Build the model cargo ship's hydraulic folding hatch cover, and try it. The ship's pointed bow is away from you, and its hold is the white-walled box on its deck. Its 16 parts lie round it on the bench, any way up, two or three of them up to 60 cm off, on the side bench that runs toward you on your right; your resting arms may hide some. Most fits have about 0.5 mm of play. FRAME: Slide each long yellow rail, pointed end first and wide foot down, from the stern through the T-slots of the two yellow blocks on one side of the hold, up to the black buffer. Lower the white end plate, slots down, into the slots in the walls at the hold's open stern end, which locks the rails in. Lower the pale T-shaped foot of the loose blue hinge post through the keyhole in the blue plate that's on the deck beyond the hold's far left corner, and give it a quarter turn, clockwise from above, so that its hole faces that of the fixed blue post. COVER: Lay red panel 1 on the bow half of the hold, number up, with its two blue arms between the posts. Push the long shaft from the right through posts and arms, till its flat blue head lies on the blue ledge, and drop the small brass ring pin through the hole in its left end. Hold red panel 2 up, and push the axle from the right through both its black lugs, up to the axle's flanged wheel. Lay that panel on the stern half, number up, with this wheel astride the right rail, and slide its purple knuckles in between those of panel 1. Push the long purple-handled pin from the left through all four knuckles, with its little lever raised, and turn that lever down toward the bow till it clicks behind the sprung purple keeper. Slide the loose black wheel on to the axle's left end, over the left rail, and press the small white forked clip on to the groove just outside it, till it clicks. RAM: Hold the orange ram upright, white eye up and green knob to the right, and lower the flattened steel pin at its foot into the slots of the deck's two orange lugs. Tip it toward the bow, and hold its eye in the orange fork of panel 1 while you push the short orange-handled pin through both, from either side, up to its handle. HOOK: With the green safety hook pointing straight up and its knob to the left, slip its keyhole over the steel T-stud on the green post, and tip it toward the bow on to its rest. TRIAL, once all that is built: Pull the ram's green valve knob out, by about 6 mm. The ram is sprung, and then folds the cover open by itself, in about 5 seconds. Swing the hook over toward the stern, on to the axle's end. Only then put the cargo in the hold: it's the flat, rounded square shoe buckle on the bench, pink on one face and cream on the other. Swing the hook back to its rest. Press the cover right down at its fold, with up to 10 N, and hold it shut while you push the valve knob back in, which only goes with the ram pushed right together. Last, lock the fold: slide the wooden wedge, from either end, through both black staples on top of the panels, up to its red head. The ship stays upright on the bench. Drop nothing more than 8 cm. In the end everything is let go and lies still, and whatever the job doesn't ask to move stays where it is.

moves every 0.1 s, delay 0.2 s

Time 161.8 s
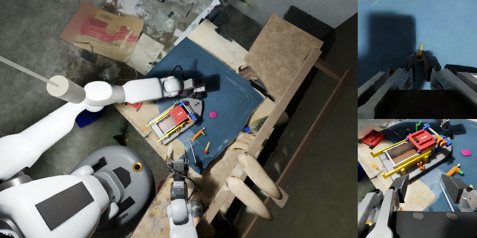C583 R494741245499561579600498503060e509630123 L534779327568573508513499401016e409679295

L497502502
L498503502
L498503501
L498502500
L498502500
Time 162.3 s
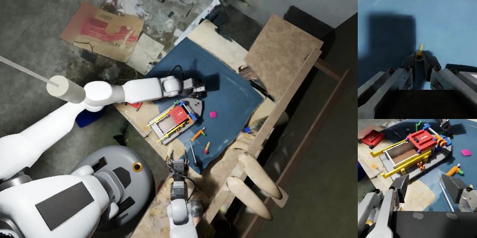C583 R494741245499561579600498503060e509630123 L534779328568573509513499401016e409679295

L498503501
L497503502
L498502501
L498502500
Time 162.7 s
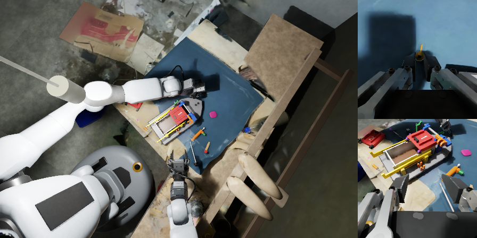C583 R494741245499561579600498503060e509630123 L534779328568573508513499401016e409679295

L498502500
L498502500
L498503501
L497503501
L498502501
